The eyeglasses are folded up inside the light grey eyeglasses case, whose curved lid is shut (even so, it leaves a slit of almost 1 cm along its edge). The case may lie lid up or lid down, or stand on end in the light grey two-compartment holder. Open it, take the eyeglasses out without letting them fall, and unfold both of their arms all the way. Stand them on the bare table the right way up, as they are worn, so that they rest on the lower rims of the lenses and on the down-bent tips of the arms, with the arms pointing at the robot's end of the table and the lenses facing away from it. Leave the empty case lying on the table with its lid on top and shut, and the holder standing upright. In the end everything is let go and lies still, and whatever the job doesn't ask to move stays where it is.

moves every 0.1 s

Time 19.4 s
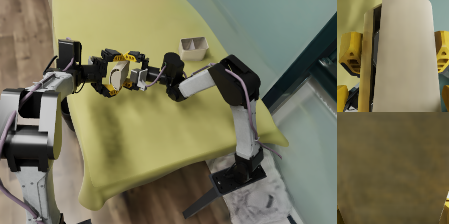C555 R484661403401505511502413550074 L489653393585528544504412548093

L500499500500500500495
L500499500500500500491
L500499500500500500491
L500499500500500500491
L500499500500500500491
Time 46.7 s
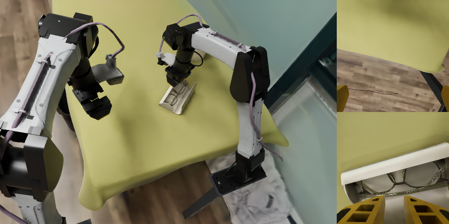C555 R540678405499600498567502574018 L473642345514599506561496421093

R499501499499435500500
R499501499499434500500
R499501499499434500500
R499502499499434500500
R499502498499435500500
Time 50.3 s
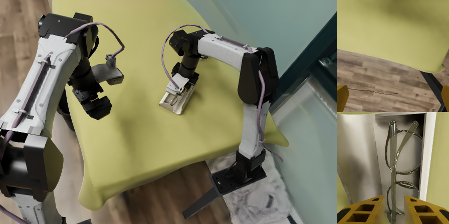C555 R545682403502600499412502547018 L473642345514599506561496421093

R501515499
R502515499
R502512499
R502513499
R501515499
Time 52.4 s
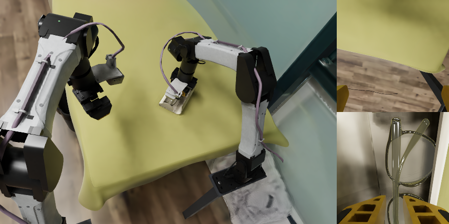C555 R546688403504600498412504547016 L473642345514599506561496421093

R499499500500500501494
R499499500500500500495
R500499500500500500495
R499499501501500501495
hold
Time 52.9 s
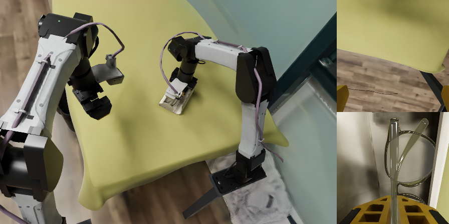C555 R546688403504600498412504547004 L473642345514599506561496421093

hold
hold
hold
R500499500500500500507
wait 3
R502497498 L500500500500500500460
R505495496 L500500500500500500460
R506490495 L500500500500500500460
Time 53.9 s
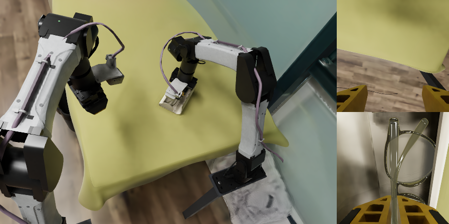C555 R546688403504600498412504547004 L473642345514599506561496421054

R507485494 L500500500500500500460
R505474496 L500500500500500500470
R503464498 L500500500500500500490
R496452505504501503500
R490443513507502504500
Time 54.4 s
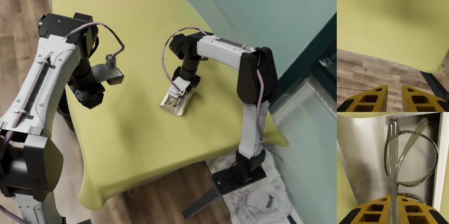C555 R548682400507600493412509547004 L473642345514599506561496421013

R490452513508502505500
R488460509511509506500
R487466503512516506500
R485468500513521507500
R484470497514523508500
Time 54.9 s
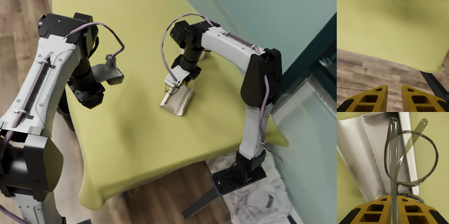C555 R543670403500600505420497560004 L473642345514599506561496421013

R487477493512524509500
R489484491510525508500
R489487491509526509500
R489487490509526510500
R489486490508526511500
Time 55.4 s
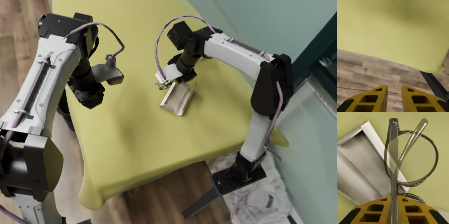C555 R537667401491598520442479579004 L473642345514599506561496421013

R489486490508526512500
R488487491507525514500
R489488490507525514500
R490488490506524515500
R489489490505524516500
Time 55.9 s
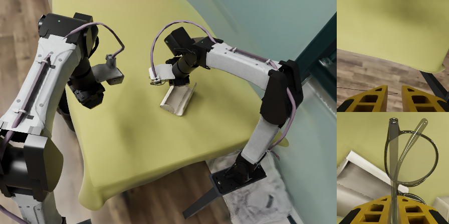C555 R531665399482593533472463588004 L473642345514599506561496421013

R490489491504524517500
R489489491504524518500
R490489490503523518500
R490489490503522519500
R490490491502522520500
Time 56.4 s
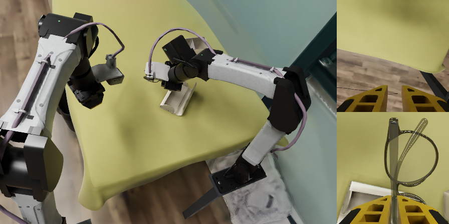C555 R525664396471585544505456590004 L473642345514599506561496421013

R490490491501522520500
R490491491500521520500
R490490491500520521500
R491490491500520522500
R491490491499520522500
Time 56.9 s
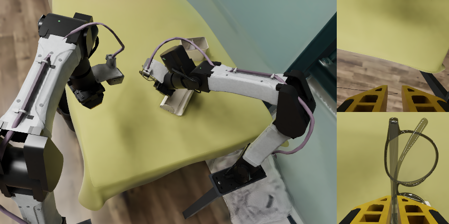C555 R519664394462577551534460585004 L473642345514599506561496421013

R491490491498519522500
R491490492498518523500
R491490492497517524500
R492490492497517524500
R492491492496516524500
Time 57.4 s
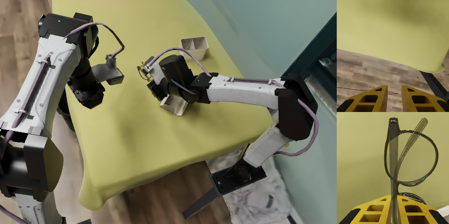C555 R513663391451565559562478575004 L473642345514599506561496421013

R492491492495516524500
R492491492494515524500
R491490492494515524500
R491491492493514525500
R492493492493513525500
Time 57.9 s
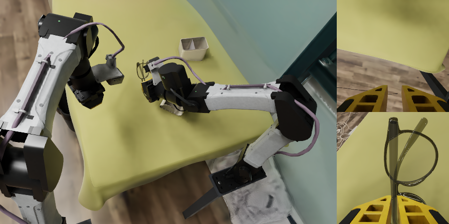C555 R508661389443552564576505565004 L473642345514599506561496421013

R493496492492513524500
R493498492491512523500
R491499492490511523500
R491502493490511523500
R491506493489510522500
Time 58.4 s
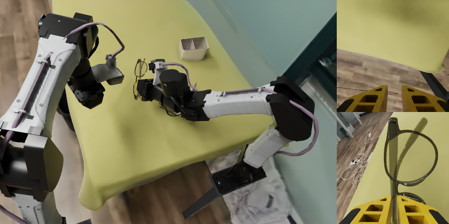C555 R502657386435536567576537553004 L473642345514599506561496421013

R492509492488509521500
R493508493488508520500 L504502515501496495500
R493507493488507520500 L508505529501492491500
R495507495491506515500 L510504530501492491500
R495508495491505514500 L511500536503490489500
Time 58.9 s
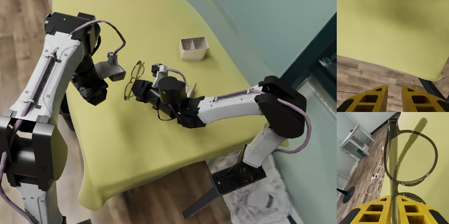C555 R498656384432526568566563542004 L475645351518598504565491424013

R494507494490505515500 L511495541504489487500
R495507494491504513500 L510493538505490487500
R495507494491504514500 L511499537503490487500
R495506495491504514500 L512501535502490487500
R495507495491503512500 L513501535503490487500
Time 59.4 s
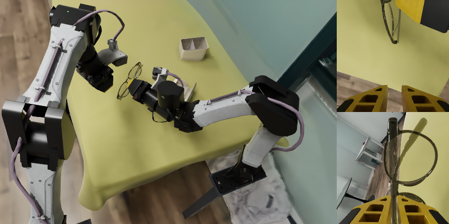C555 R495656383429518569552579533004 L479647365529595509572484432013

R498508496493503508500 L509500524502493490500
R498507496495502507500 L508501517502494491500
R498507496495502506500 L508501515503494491500
R498508496495502505500 L508504513502494491500
R498507496496502504500 L507508507499495492500
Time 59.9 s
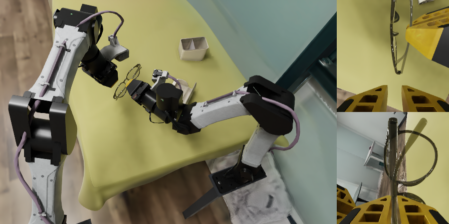C555 R494656382429515569543586527004 L483650372536592513575480437013

R499506496497502504500 L505506505499496493500
R499506496497501503500 L505505505500496494500
R499507497497501503500 L505504506500497494500
R499507497497501503500 L505503505500497494500
R499508496497501502500 L505502505501497495500
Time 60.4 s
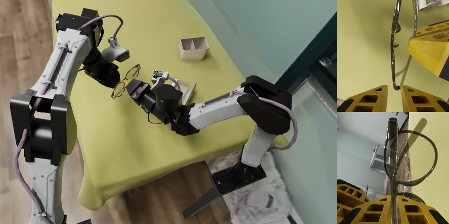C555 R493655382429512569538589524004 L484652373540591514576476439013

R499508496 L503502503500498496500
R500507497 L502499501500498497500
R500507497 L502496502501499497500
R501506498 L502496501501499497500
R501506498 L502496502501500497500
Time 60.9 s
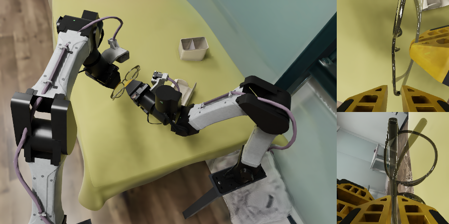C555 R493656381429512569537590522004 L485654374541590514576475441013

R501506498 L502496502501500497500
R500504499 L501496502
L500497502
L499497502
L499498501
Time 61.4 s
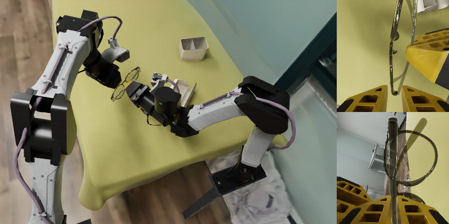C555 R493657381429513569538590522004 L485653374543589514576473441013

L499498501
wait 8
L502505502502500499500
L503511503503500499500
L504514498501500499500
L505511493
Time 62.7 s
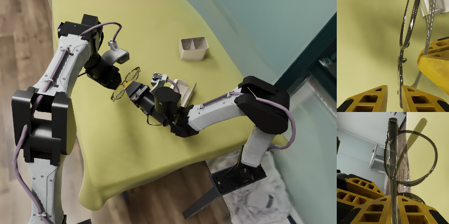C555 R493657381429513569538590522004 L485657377544588517576474440013

L506504494
L507501494
R500498499 L507500494
R500498499 L507503494
R500498499 L507506495
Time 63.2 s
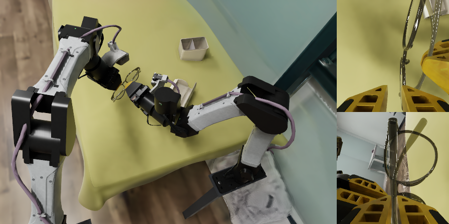C555 R493658381430514570539590522004 L486659377544588519576475441013

R499498499 L508508495
R499497499 L508507494
R499497499 L508505492
R499496499 L508505491
R499497499 L508505491
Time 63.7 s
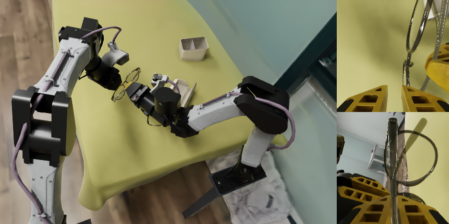C555 R493658381430514570539590521004 L486660378544588520577475441013

R499496499 L508504491
R499496500 L508504491
R499496500 L508503492
R500496501 L508502493
R500496502 L508502495
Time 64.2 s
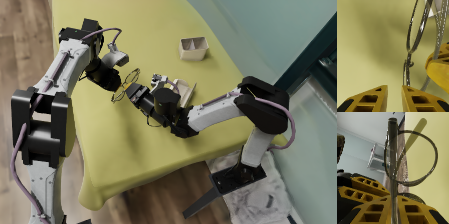C555 R493658380429514569539589522004 L485661378542588520577476441012

R500495502 L508502495
R500495502 L508501496
R500495502 L508501496499502498500
R500495502 L508501496499502498500
R500495502 L508501496499502498488
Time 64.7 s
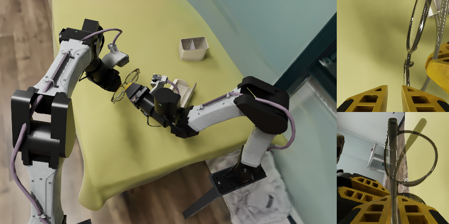C555 R493659380429514569539589522004 L486661377542589520577476441007

R500495502 L508501496499502497488
R500496501 L506500498
R499496501 L505500498
R499496501 L505500498
R499496501 L505500498
R499496500 L504500499
R499496500 L504500499
R499496500 L504499499
R499496501 L505499499
R499496501 L504499499
R499496501 L504499499
R499496500 L504499499
R499496500 L502497499
R499496500 L499495499
R499496501 L498492500
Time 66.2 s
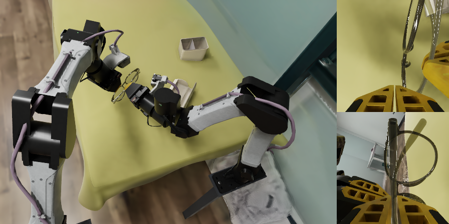C555 R493659380429514569539589522004 L486661377543588519577476441000

R499496501 L497489499
R499496500 L497486499
R499496500 L497484500
R499497501 L498485502
R499498501 L498486503503501499500
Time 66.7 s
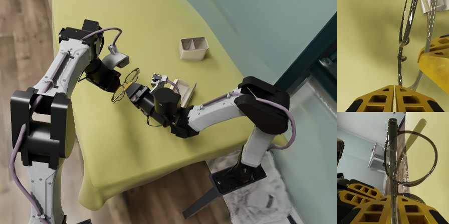C555 R493658380429514569539590522004 L486660375544588517577473442000

L498487503503501499500
L497487504503501499500
L498488504503501499500
L498489504504501499500
L497492505504500500500
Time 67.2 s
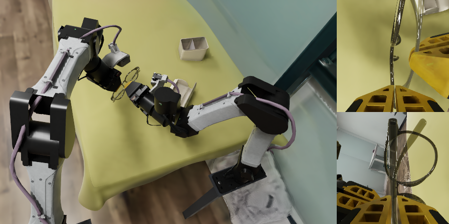C555 R493657381429513570538590522004 L487658374546587516575471441000

R501502499 L494496504503499502500
R501503499 L493497505502499503500
R501503499 L493498504502499503500
R501504499 L493498504502499503500
R502506499 L493502503501498503500
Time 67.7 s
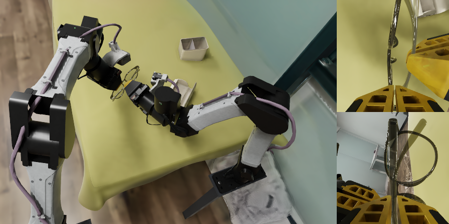C555 R492656381429512570537590522004 L487656375547587517574472439000

R502506499 L494502503501498503500
R502506499 L495502502500499503500
R502506499 L496501501
R502506499 L497501501
R502506499
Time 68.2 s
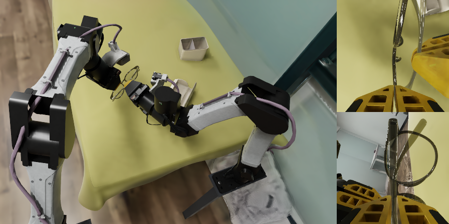C555 R492656381429512569537590522004 L486657375544588518576474440000

R502506499
R502506499
R502505499
R502505499
R502505499
R502505499
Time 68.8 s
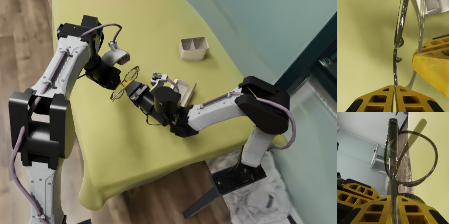C555 R492656381429512569537590522004 L486657375544588518576474440000

R502504500
R501503500
hold
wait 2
L502502500498499499516
L503503500496498498516
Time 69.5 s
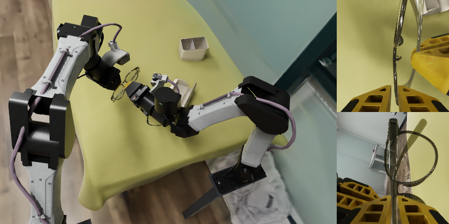C555 R493657381429513569538590522004 L486656375544588518576474440010

L504506501496498498511
L505510502497498498500
L506514501496498499500
L506515501496498499500
L506517502497498499500
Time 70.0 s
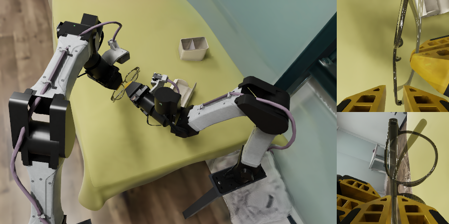C555 R493657381429513569538590522004 L486655375544588518576474441016

L506519501497499499500
L506519498495499499500
L506519496494499499500
L506517496495499499500
L506517496495499499500
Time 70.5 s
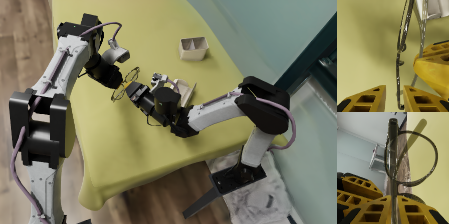C555 R493657381429513569538590522004 L486656377544587520577474441016

L506517496495500499500
L506517496495500499500
L505514497496500499500
L503510498497500499500
L502504499
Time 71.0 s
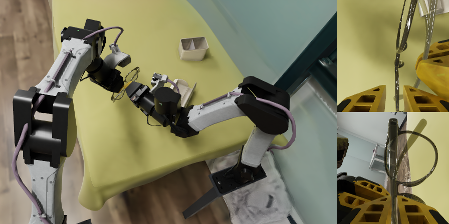C555 R493657381429513569538590522004 L488660376545588516577472442016

hold
hold
hold
L501501499500500500484
L503502499500500500484
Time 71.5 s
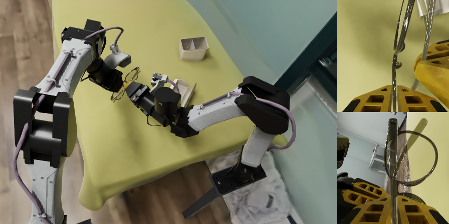C555 R493657381429513569538590522004 L488660376546588516576471442003

L502501499
hold
R499498501
R499498501
R499498500
R499498500
R499498500
R499498501
R499498500
R499498500
R499498500
R499498501
R499498501
R499498500
R499498500
R499498500
R499498501
R499498501
hold
R499498500
R499498500
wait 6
R505497495501500500509
